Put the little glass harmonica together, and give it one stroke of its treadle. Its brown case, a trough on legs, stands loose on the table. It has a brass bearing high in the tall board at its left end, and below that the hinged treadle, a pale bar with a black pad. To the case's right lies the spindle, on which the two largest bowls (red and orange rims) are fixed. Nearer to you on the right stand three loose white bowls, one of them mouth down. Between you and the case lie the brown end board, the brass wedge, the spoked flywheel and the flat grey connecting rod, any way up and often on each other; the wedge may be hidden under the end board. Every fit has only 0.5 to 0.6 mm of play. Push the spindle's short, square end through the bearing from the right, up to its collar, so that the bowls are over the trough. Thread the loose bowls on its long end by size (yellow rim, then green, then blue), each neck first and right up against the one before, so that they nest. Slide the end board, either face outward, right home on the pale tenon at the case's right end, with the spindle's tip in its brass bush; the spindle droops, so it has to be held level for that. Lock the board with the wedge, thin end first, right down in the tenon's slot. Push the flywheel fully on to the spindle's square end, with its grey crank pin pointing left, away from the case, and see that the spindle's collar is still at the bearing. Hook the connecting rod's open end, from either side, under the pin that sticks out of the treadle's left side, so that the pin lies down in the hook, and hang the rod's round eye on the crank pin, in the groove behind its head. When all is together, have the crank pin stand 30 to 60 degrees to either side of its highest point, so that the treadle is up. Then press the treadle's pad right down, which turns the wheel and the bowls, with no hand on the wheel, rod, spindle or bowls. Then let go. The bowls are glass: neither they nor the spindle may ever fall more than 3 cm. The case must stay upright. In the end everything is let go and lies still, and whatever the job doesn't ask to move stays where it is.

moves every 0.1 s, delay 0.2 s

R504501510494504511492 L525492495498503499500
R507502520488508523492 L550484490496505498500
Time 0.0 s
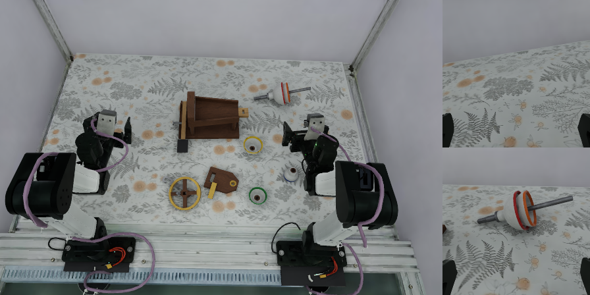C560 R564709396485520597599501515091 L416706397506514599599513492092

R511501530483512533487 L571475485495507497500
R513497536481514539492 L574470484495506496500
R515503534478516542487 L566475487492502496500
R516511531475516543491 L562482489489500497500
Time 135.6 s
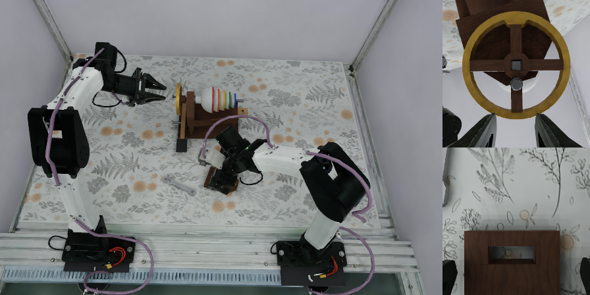C560 R497732357456589513526499597091 L459688405588545513501472596030

R502507499
R501503501
hold
hold
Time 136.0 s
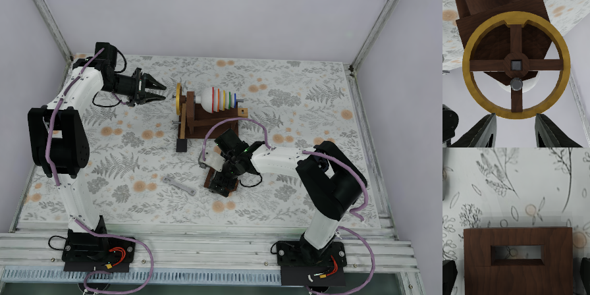C560 R498735356457590511527501596091 L459688405588545513501472596030

hold
hold
hold
R500500500500500500467
R501500499500500500467
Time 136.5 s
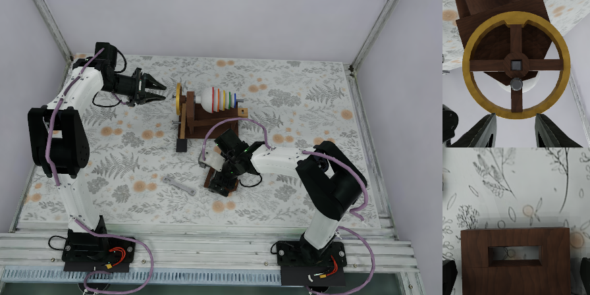C560 R498735357457590512528500596091 L459688405588545513501472596030

R501500499500500500478
R501500499500500500487
R501500500500500500487
R501500499500500500487
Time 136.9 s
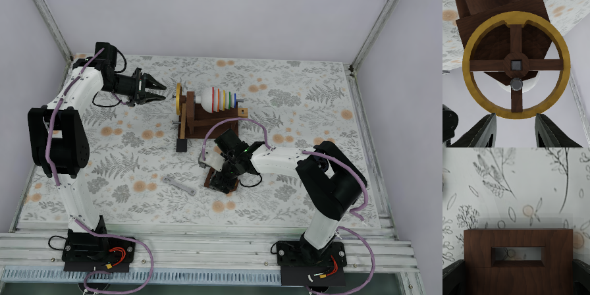C560 R498735357457590512528500596072 L459688405588545513501472596030

R500494499 L502497500508507509500
R501487499 L505494501516513518500
R502475500499501500490 L506491503524519526493
R503464501498502500490 L508494502527523530493
R510460509493509501490 L507501498526525533492
R514460518489517503490 L504505497526525535500
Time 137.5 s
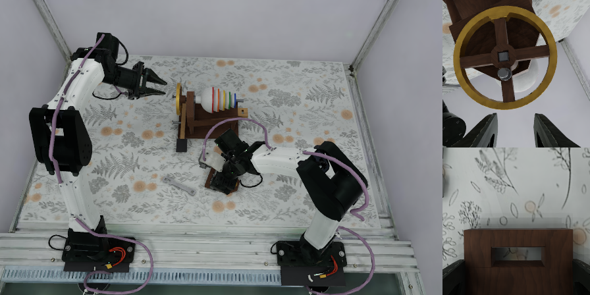C560 R499734355460591510528502596072 L460683407582556512517456588024

R523466522483524504490 L501506498526525536494
R530473521478529504490 L500504499527525537500
R531474516476530505490 L500502501528525537494
R529475513475530505490 L499501503528525537500
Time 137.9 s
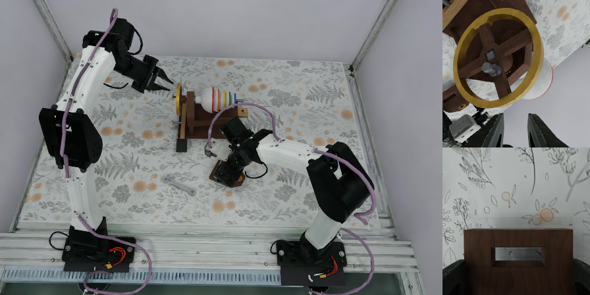C560 R505727361461592508546512588072 L464681406565575512550445567018

R528476510474530506490 L498501505528525537494
R528476509473530506490 L497499509529524537500
R528476507473530507490 L496498510530524537500
R528475505473531508490 L497495512531524536500
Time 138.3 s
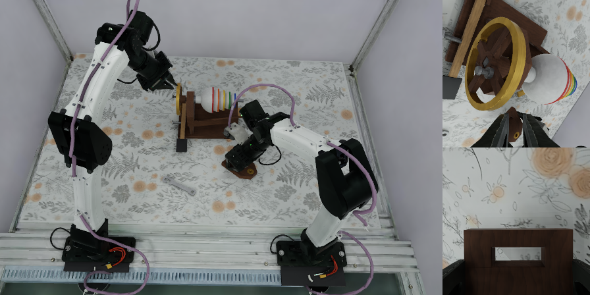C560 R516722366460592502569529566072 L466680405544587521579451538010

R527473504473531509490 L497490513532523534500
R526471503473531509490 L497485514533523532500
R525470503473531510490 L496480515532520529500
R524469503473531510490 L497477517532518525500
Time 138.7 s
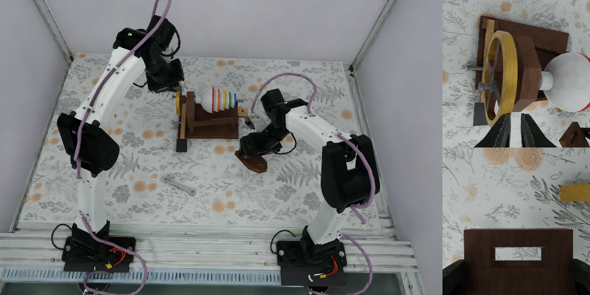C560 R526717370456590495584543534072 L468684404523592530596473508010

R517471508473532511490 L497483518527514520491
R508474514473532511490 L497490517522510515491
R499478522472532512490 L497496518518506510500
R493481527472532512490 L498500516514503506500
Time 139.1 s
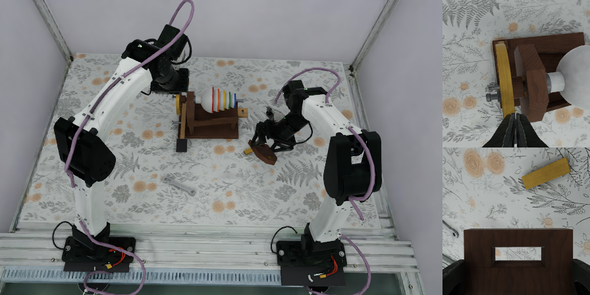C560 R534712374449586492586551497072 L468684405512589544599492488000

R493483531471533512490 L499495514512502503500
R494483532471533511490 L501491513511501502500
R496484532471533511490 L500492511508501503500
R497484531470533511490 L500493509507500503500
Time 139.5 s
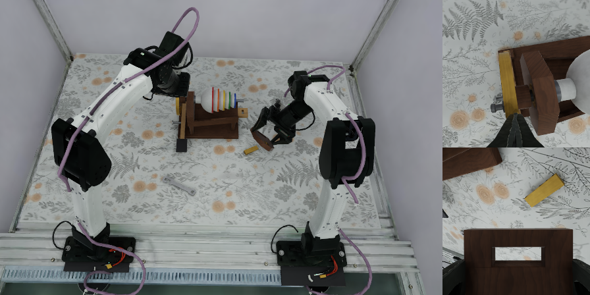C560 R533711384441580490577551462072 L467686407511586549599496485000

R498486530470533511490 L500493508506500503500
R499487530469533512490 L499493507506500503500
R501488529468532512490 L499494507506500502500
R502489529468532513490 L500495505504500501500
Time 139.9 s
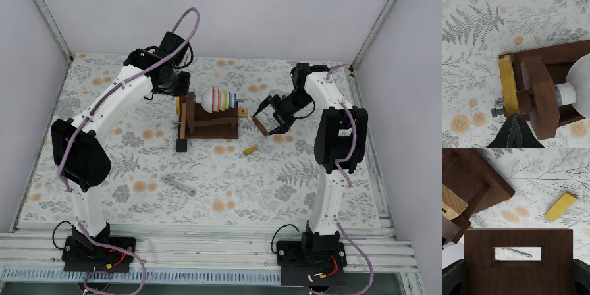C560 R533712396434575490558542430072 L467685408510585551599498484000

R503490527467531513490 L500495503
R504491525466531513490 L500495501
R499490521469527512490 L500495500
R494489518473524511490 L501495500
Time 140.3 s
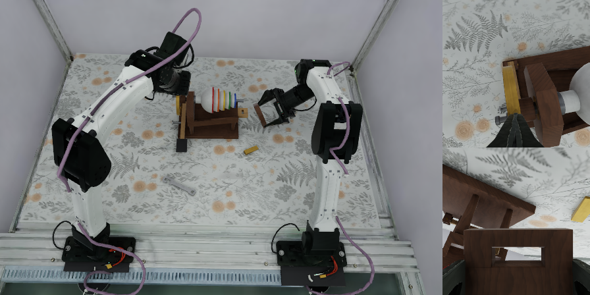C560 R534714406427568492533524409072 L467685409509584554599500484000

R481488509480517510490 L501496500
R470486504486512509490 L501496500
R475485502492508508490 L501496500
R479485500495504507490 L500496500
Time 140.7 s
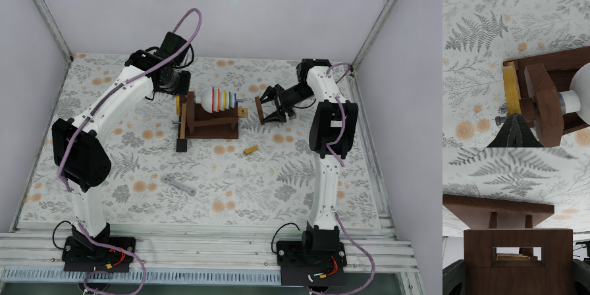C560 R533716411424564493514506401072 L467685409509584554599500484000

R487482499497503507490 L501496500
R495479501499503507490 L501496500
R497479501500503507490 L501496500
R497479500500502507490 L500496500
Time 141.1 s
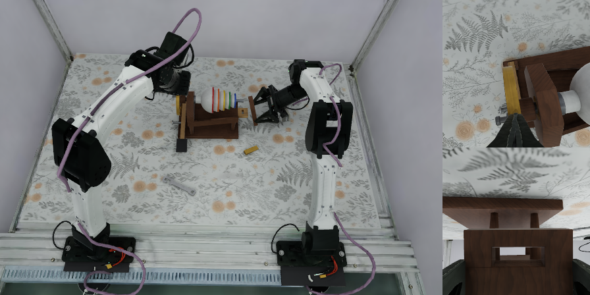C560 R528718411423564492512502401072 L467685409509584554599500484000

R497480499500502506490 L500497499
R497483499500501505490
R498485498
R499488498
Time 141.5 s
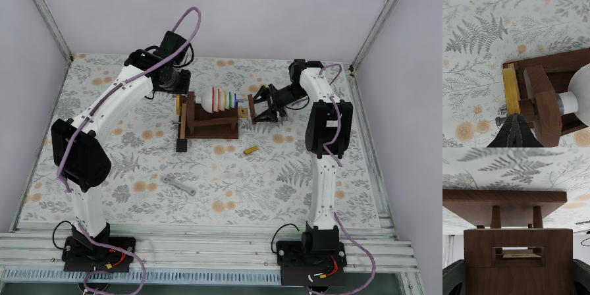C560 R527715411420560493511502401072 L467684409509583555599499484000

R500493499 L500502499
R501497500 L500502499
L500502499
R501502501 L500502499
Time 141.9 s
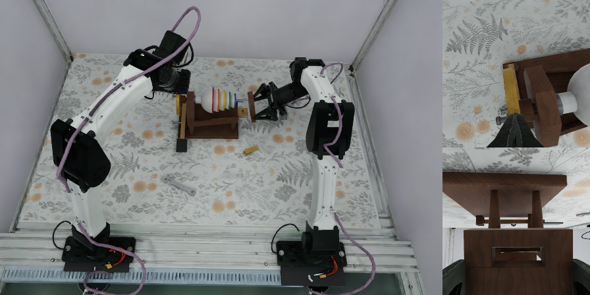C560 R527712410419558493510502401072 L467684409509583555599499484000

R501502502 L500502499
R501502502 L500502499
R501502502 L500502499
R501502502 L500502499
R501502502
R501503501
R501503501
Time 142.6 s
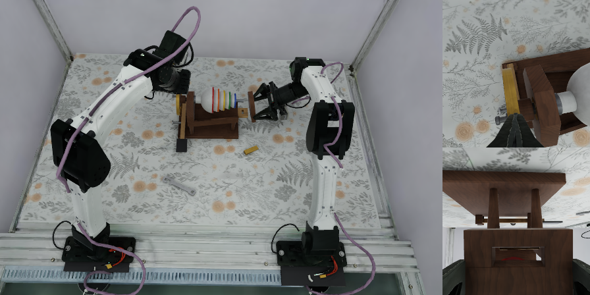C560 R527712410419558493510503401072 L467684409510583555599499484000

R501504501
R501504501
R499503500500501499490
R496503500501503498490
R495503500501503499490
R494501498
R495497500
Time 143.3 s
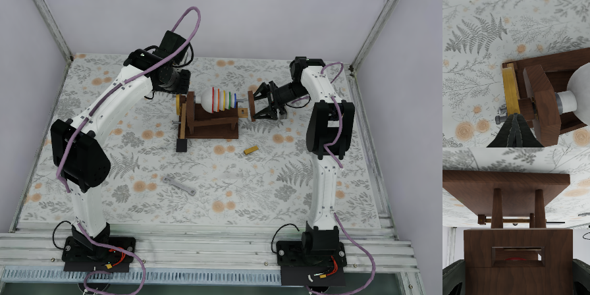C560 R527713411419558494509503400072 L467684409510583555599499484000

R494496499
R495497497
R495497496
R495498495
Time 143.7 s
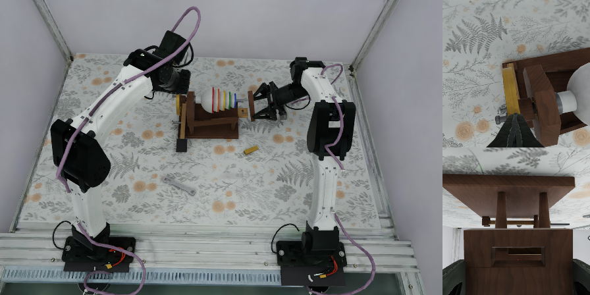C560 R526713412419558497507504400072 L467684409510583555599499484000

R495498495
R495498495
R495497495
R496498497
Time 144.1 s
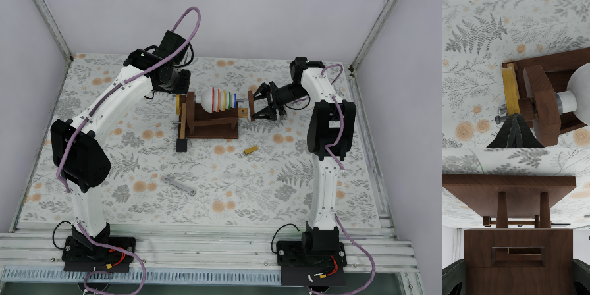C560 R526713412419558497507504400072 L467684409510583555599499484000

R499500499
R501502500
R502503500
R502503500
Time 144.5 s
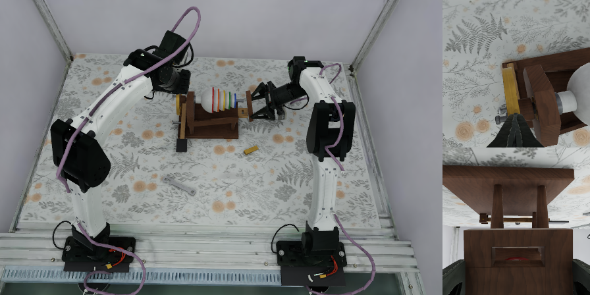C560 R525711411419558497507504400072 L467684409510583555599499484000

R501502500
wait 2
R500502500
R499503499
R498504498
R498504497
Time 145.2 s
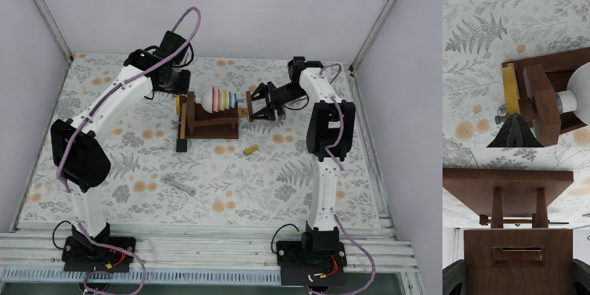C560 R525712411419559496507504400072 L467684409510583555599499484000

R498501497
R497499497
R497499497
R497499496
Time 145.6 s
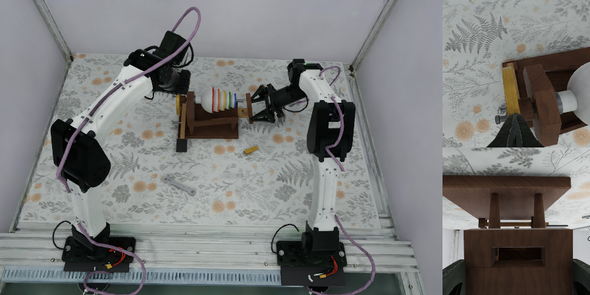C560 R525714410419559497507504400072 L467684409510583555599499484000

R497499497500501502490
R497499497499502504490
R496500498499503507490
R496500499498504509490
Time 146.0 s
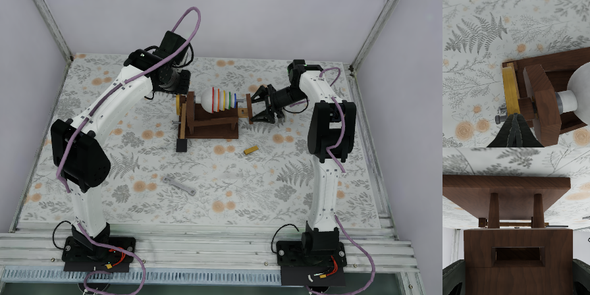C560 R525714409419559498506505400072 L467684409510583555599499484000

R495500499497504511490
R495500499497504512490
R494499500498503512490
R493499500498503512490
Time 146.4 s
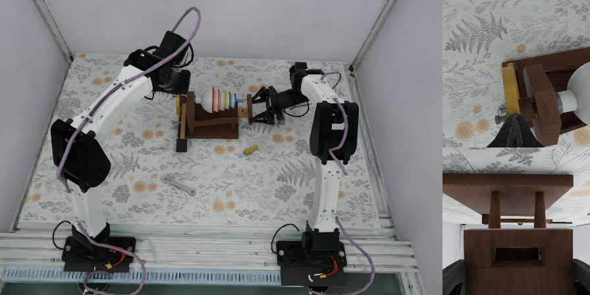C560 R525714409416554501501505400072 L467684409510583555599499484000

R493499500499502510490
R493499500499501507490
R493499499499500505490
R493499499500499504490
